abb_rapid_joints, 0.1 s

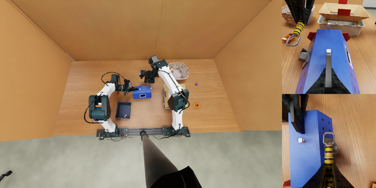R joints 21 127 122 -77 -27 -63, 403 -13 165, -3 47 -88, 100 -5 -6, 11. L joints -2 109 67 -38 69 79, 348 80 131, 3 -94 -34, -100 -4 2, 6. Camera 19 35 896, 35 -1 -94, -2 -100 0
T_ROB_R: MoveAbsJ [21.5,126.7,122.5,-76.9,-27.3,-63.4], vmax, fine, tool0;
T_ROB_R: g_MoveTo 11.2;
T_ROB_L: MoveAbsJ [-2.3,109.0,67.3,-38.2,69.2,78.6], vmax, fine, tool0;
T_ROB_L: g_MoveTo 6.0;

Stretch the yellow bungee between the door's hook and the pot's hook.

T_ROB_R: MoveAbsJ [23.7,116.1,113.1,-74.6,-24.0,-64.2], vmax, fine, tool0;
T_ROB_R: g_MoveTo 0.0;
T_ROB_L: g_MoveTo 0.0;
